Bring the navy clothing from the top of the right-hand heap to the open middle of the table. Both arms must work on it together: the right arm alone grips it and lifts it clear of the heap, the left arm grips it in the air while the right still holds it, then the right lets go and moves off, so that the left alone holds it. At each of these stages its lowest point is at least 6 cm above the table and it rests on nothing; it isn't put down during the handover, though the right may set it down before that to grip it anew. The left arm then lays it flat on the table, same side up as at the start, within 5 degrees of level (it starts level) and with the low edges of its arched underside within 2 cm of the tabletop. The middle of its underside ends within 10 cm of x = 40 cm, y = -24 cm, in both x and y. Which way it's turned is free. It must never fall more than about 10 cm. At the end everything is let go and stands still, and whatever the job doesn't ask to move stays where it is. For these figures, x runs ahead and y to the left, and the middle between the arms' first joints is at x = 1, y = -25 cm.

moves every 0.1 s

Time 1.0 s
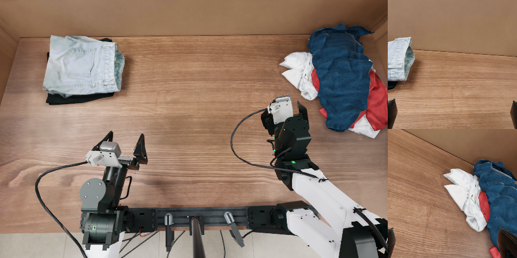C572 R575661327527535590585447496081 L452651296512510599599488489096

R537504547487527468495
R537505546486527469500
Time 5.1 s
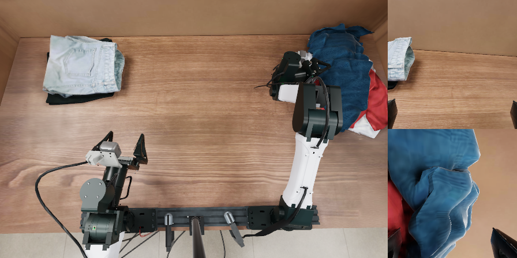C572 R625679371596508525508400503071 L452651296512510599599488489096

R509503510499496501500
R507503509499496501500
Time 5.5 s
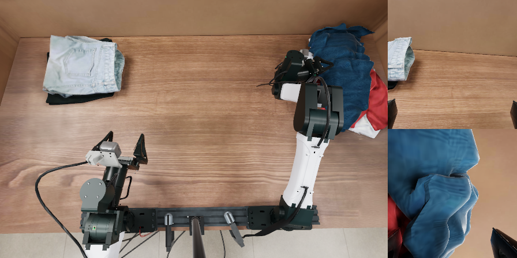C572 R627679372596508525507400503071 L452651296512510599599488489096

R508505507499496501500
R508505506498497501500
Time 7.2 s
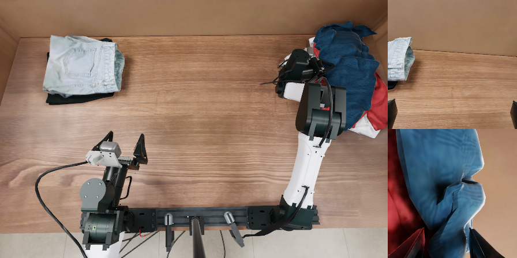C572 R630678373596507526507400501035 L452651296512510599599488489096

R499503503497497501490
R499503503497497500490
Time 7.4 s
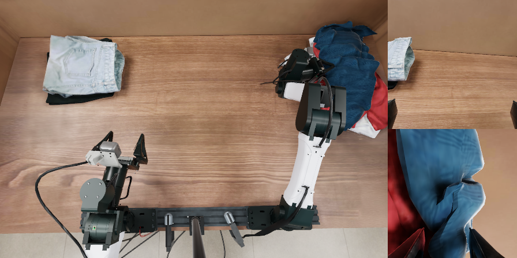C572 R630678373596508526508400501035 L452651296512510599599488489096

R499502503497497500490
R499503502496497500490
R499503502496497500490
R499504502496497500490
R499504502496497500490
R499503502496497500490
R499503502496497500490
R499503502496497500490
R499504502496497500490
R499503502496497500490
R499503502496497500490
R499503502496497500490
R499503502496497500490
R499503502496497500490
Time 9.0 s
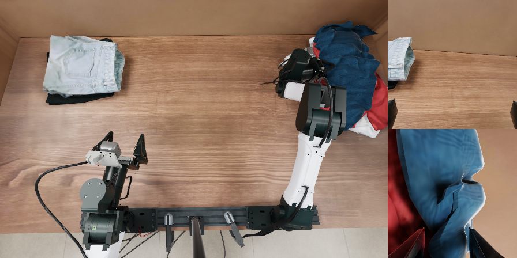C572 R631678373596507526507400502035 L452651296512510599599488489096

R499504502497498501490
R498503502
R498503502
R499497502499498500490
R500490502500498500490
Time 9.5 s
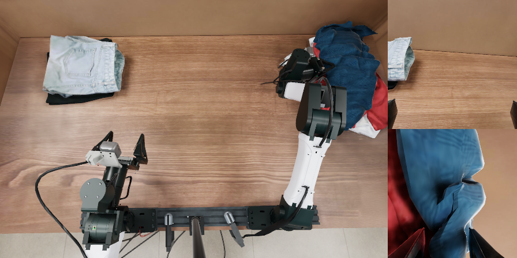C572 R631677373596508526507400502035 L452651296512510599599488489096

R502474503503498498490
R504458503505498497490
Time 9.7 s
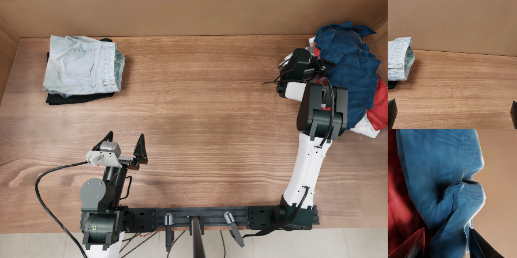C572 R631676374596508527507400504035 L452651296512510599599488489096

R504443503508499495490
R504429503512500494490
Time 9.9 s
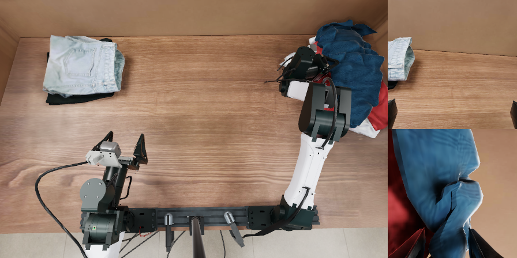C572 R633672374596506529505400504034 L452651296512510599599488489096

R504422502514501494490
R504420501515501494468
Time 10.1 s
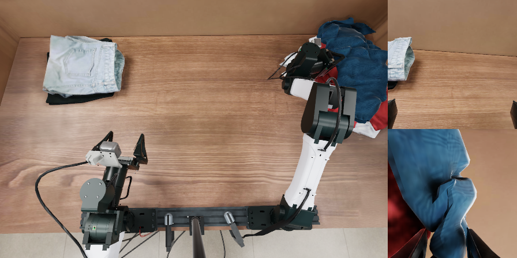C572 R633665375595504531503400504031 L452651296512510599599488489096

R503428500515502495469
R504431498517504496470
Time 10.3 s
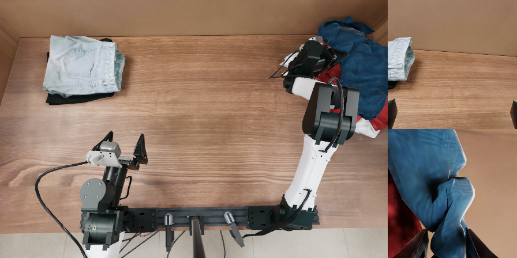C572 R633663376595503532501400506029 L452651296512510599599488489096

R503437497519504497471
R503441496520505498472
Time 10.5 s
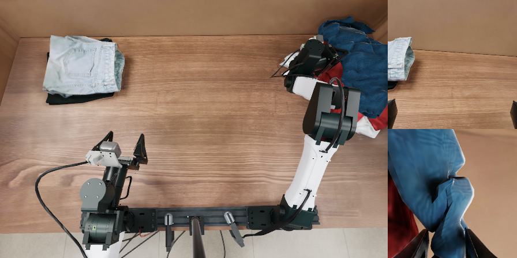C572 R634662377595502533500400507029 L452651296512510599599488489096

R502442495520505498490
R502443495521505498490
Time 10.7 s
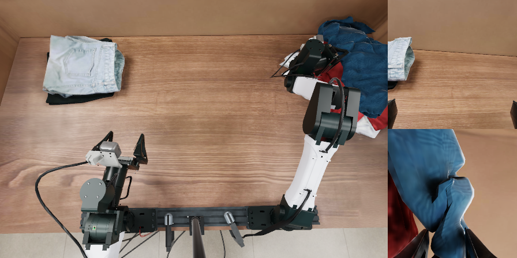C572 R634661377594502533500400507028 L452651296512510599599488489096

R502443495521505499490
R502444495521505499490
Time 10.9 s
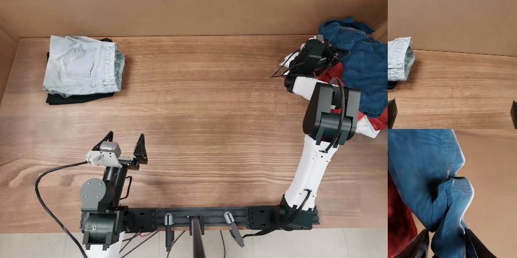C572 R634661377594502533499400508028 L452651296512510599599488489096

R502444495521505499490
R502444495521505499490
R502444495521505499490
R502444495521505499490
R502444495521505499490
R502444495521505499490
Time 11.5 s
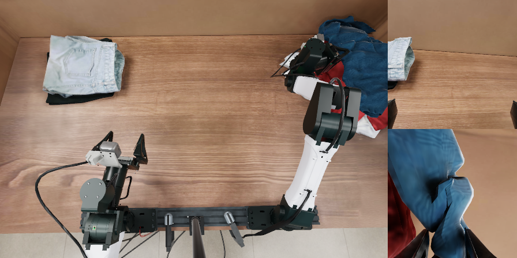C572 R634659377595501532499400506028 L452651296512510599599488489096

R502448495520505499490
R501459496517504499490
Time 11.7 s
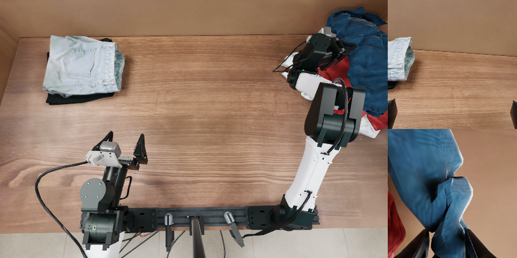C572 R635650376596497529498400496028 L452651296512510599599488489096

R499478498511501500490
R498496500505500501490
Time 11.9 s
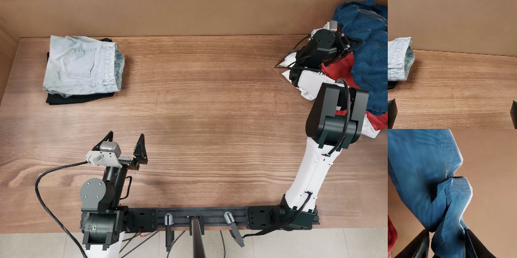C572 R635646375596496528498400491028 L452651296512510599599488489096

R498502501
R498503501
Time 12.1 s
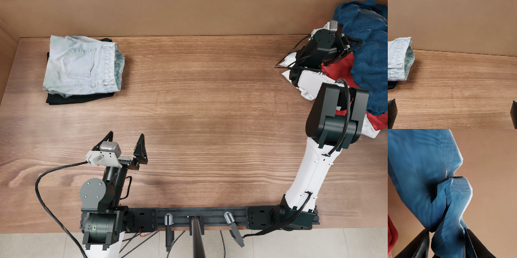C572 R635646375596496527498400491028 L452651296512510599599488489096

R498502501
R498502501
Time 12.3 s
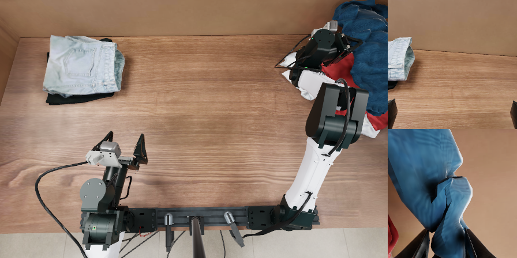C572 R635646375596496527498400491028 L452651296512510599599488489096

R498502501
R498502501
R498502501
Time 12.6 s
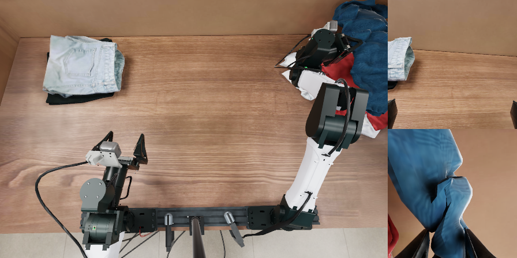C572 R635647375596496527498400490028 L452651296512510599599488489096

R498502501
R498502501
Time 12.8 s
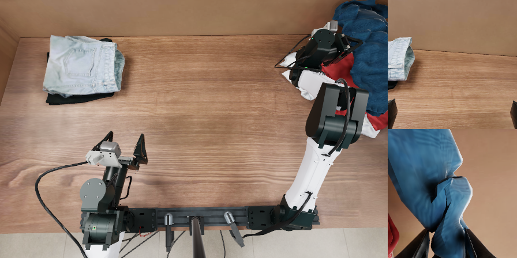C572 R635647375596496527499401490028 L452651296512510599599488489096

R492500497501497500490
R486499491500495500490
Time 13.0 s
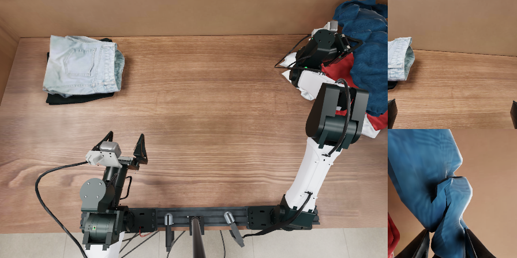C572 R635646374596496528499401488028 L452651296512510599599488489096

R470495478499488500490 L500498501498500497500
R454492470498483499490 L501496502496501494500
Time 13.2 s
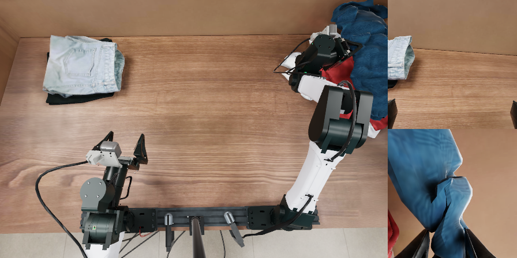C572 R631645369595496532500401488028 L452652296512513598599487490096

R439491468499476499490 L502495504492502486500
R433492470498472499490 L503488505491503479500
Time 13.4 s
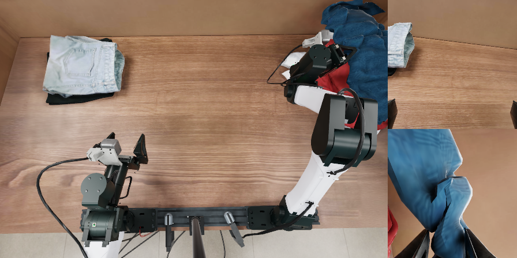C572 R621641362590494544501401486028 L452655297512520597598481492096

R431498473496467499490 L506481507491504473500
R432502476496464499490 L510478508490505470500
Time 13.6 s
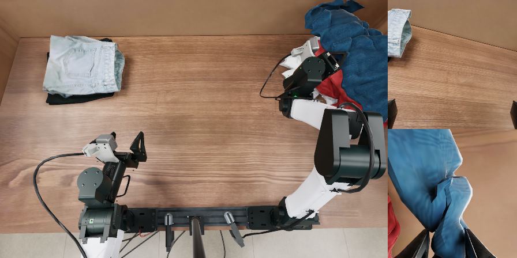C572 R611639356581495558503401487028 L452655298515525596595468494096

R433505483497461499490 L512478509489506468500
R434506489497460499490 L512477510489506467500
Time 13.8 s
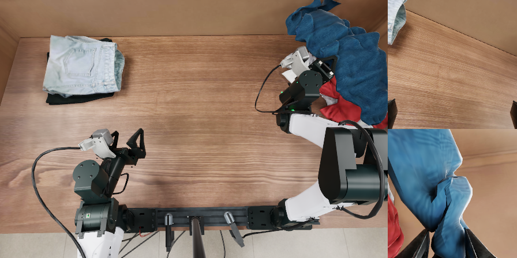C572 R601637352569495572506401487028 L452655299520531593588453496096

R436509496497459499490 L512478510489506467500
R438511499497458499490 L513477511489506467500
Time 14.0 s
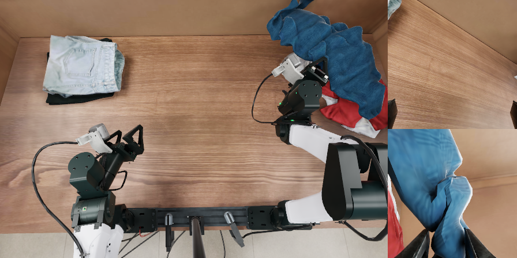C572 R593636350553494584508401488028 L453655301526535590579439500096

R440514502496458498490 L514476512489507467500
R439515504496457498490 L514476512489507467500
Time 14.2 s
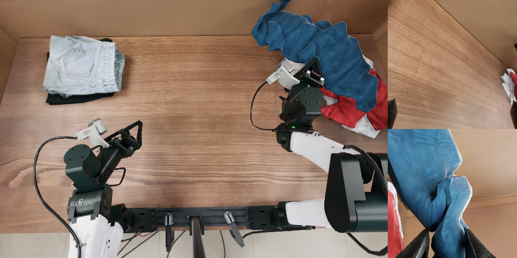C572 R587636349539494592510401489028 L454654303533537587568427505096

R436515506497454498490 L514476513488506467500
R429516507497450498490 L514476514488506468500
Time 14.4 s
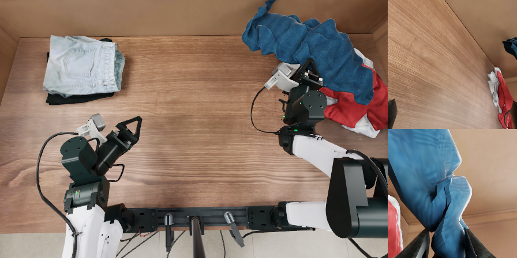C572 R582636349525494597511401491028 L456654305541539583556418511096

R421517506497446499490 L513475516488506468500
R418517503497444499490 L512476517488505468500
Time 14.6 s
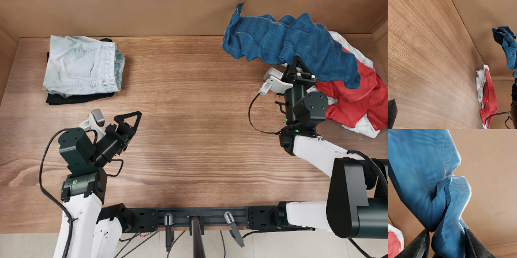C572 R571636350498493600514401494027 L458653308548539579542411518096

R428518499496450498490 L513476518488505468500
R436520498496454498490 L514478519487505468500
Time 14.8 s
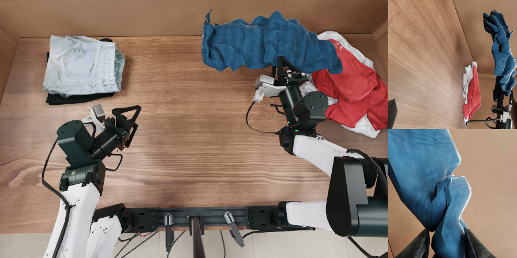C572 R560636349472493596515401497027 L459652311555536575528407523096

R442519499496457498490 L513479519488505472500
R445518499497458498490 L512481518490505475500
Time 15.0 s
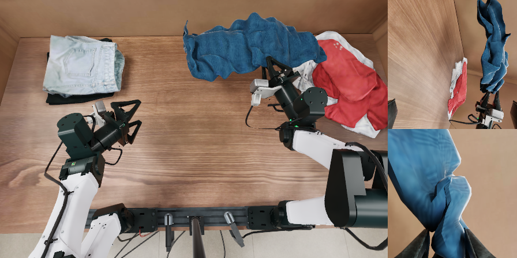C572 R551637349452494588515401501027 L460651314560533573516406530096

R449517497497460498490 L510481514493504481500
R452518496497462498490 L509483510495504486500
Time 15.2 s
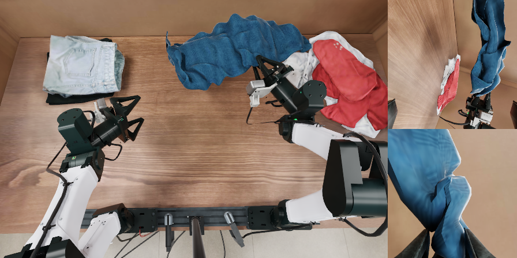C572 R544636349436493576514401503027 L461651316563531571507406535096

R459518495497468499490 L507484506498503491500
R465520495496473499490 L506484505501503495500
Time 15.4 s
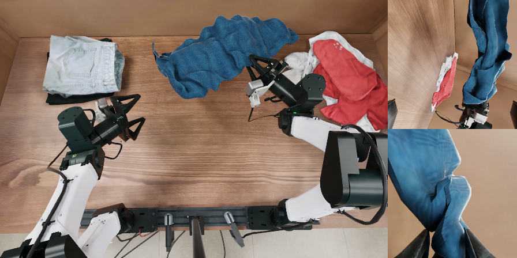C572 R539636349425493565513401505027 L462651316565530570503407537096

R473520496496480499490 L504484503503503497500
R479520497496485499490 L504485504504503498500
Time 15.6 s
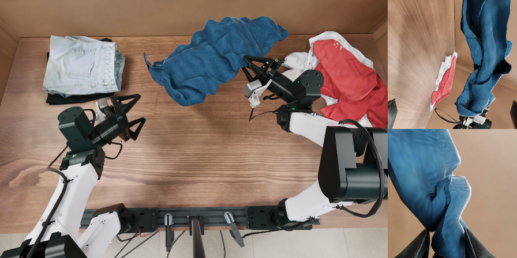C572 R536636348418493557513401506027 L462651316565530570503407537096

R487520499496491499490 L503485504504503498500
R492521502496496499490 L503486504503503498500
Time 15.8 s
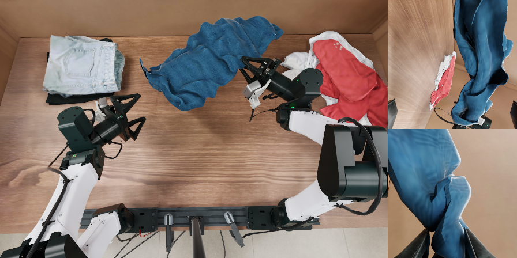C572 R534636347415493553512401507027 L462650316565529570502407537096

R495521504496498499490 L503487503503502499500
R496521505496499499490 L503486504503502499500
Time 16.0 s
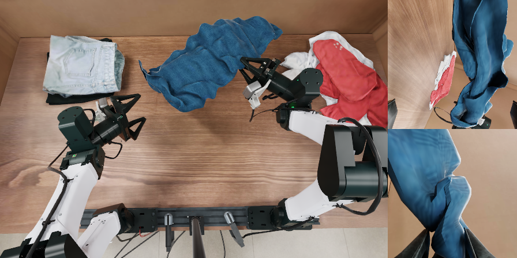C572 R534636346415493552512401507027 L462650316566529570502407537096

R496521506496500499490 L503486504503502499500
R497521506496500499490 L503486504504502499500
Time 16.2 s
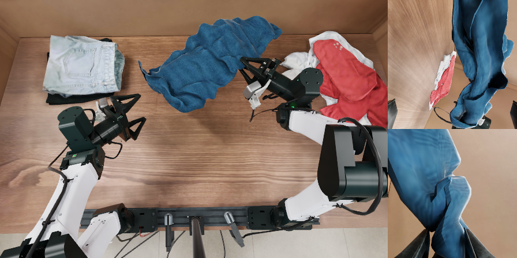C572 R534636346415493551512401507027 L462650316566529570502407537096

R497521506496501499490 L502486504504502499500
R497522506496501500490 L502487503504502499500
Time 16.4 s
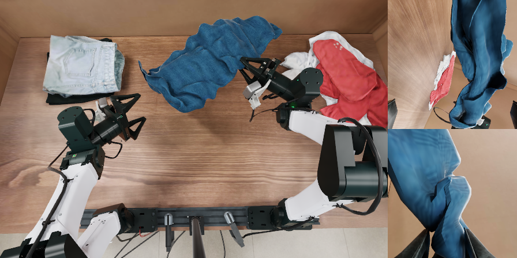C572 R534636346414493551512401506027 L462650316566529570502407537096

R497522506496501500490 L503487503503502500500
R497522506495501499490 L503488503503502500500
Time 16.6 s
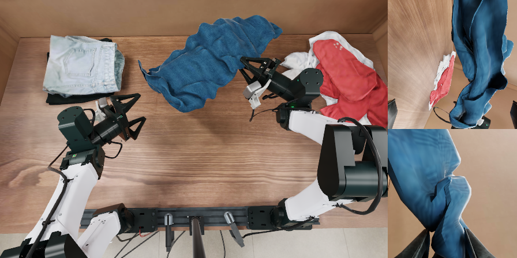C572 R534635346415493551512401506027 L462650316565529570502407537096

R497523507495501499490 L503488503503502499500
R497522506495501499490 L502487503503502499500
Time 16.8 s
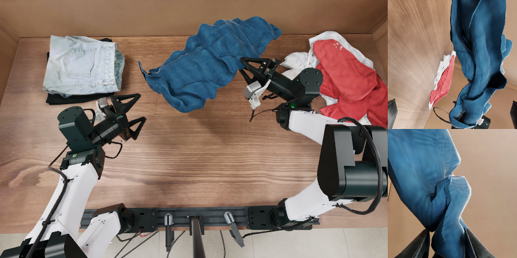C572 R534636346414493551512401507027 L462650316566529570502407537096

R497521506497501499490 L502487503503502499500
R497521506497501499490 L502487503503502500500
R497521506496501499490 L502487503503502500500
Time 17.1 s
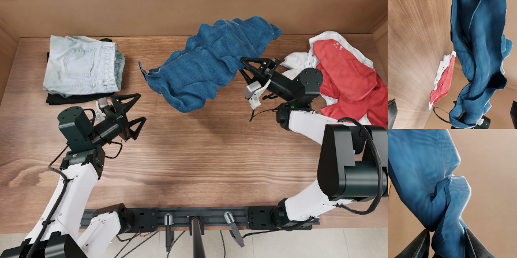C572 R534636346414493551512401507027 L462650316566529570502407537096

R497521506496501499490 L502487503504502500500
R497521506496501499490 L502487504504502500500
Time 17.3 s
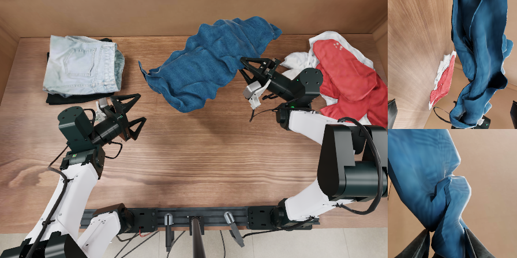C572 R534636346414493551512401507027 L462650316566529570502407537096

R497521506496501499490 L502487504504502500500
R497521506496501499490 L502487503504502499500
R497521506496501499490 L502487503504502499500
R497521506496501499490 L502487503503502499500
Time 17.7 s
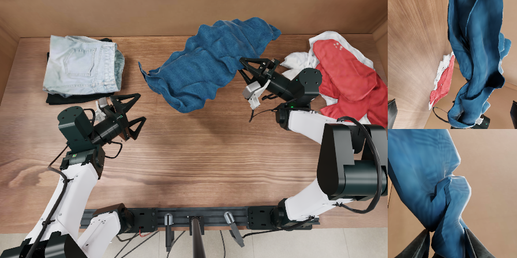C572 R533637346414494551512401509027 L462650316566529570502407537096

R498518506497501499490 L502488503503502500500
R500511505 L502488503503502500500
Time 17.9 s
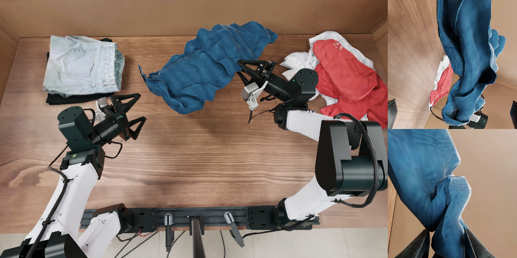C572 R533640347414495551512401511027 L462650316566529570502407537096

R501504503 L502488503503502499500
R501501503 L502488503503502499500
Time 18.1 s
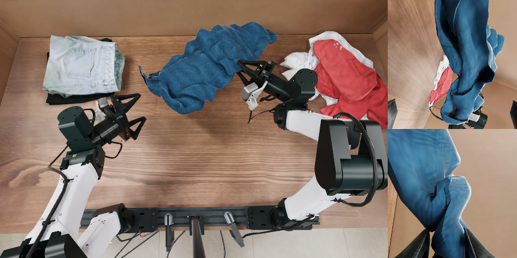C572 R533641347414496551512401511027 L462650316566529570502407537096

R501501503 L502488503503502499500
R501501503 L507487508503502499500
R501501503 L511486513504502498500
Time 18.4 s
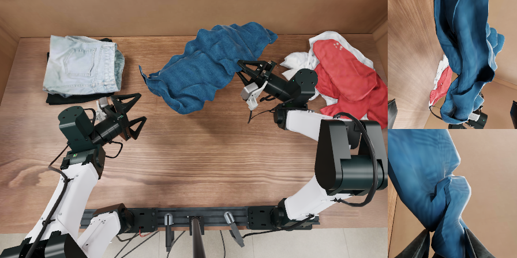C572 R533641347414496551512401511027 L463650317566528569502407536096

R501501502 L519486521503502498500
R501502502 L522487528502500497500
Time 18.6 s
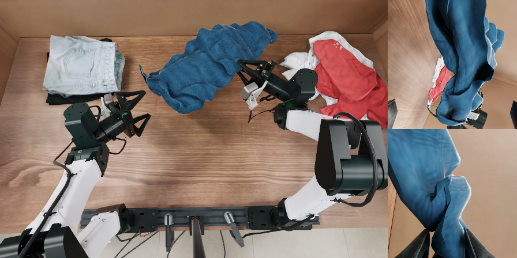C572 R533640347414495552511401510027 L467649320568526568502406535096

R501502501 L523489531502499497500
R500502501 L520492531501497497500
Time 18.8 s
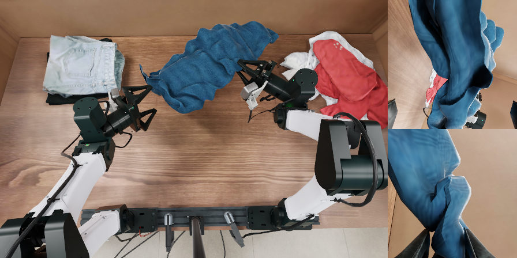C572 R533640347415495552511401510027 L471649324569525567501406534096

R500502501 L512493524500497498500
R500502501 L510493522501496498500
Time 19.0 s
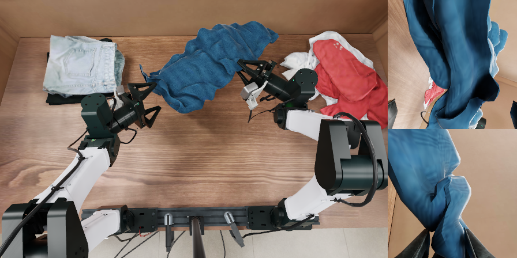C572 R533640347415496552511401510027 L474650327569526568500406535096

L510491522502497499500
L512492521
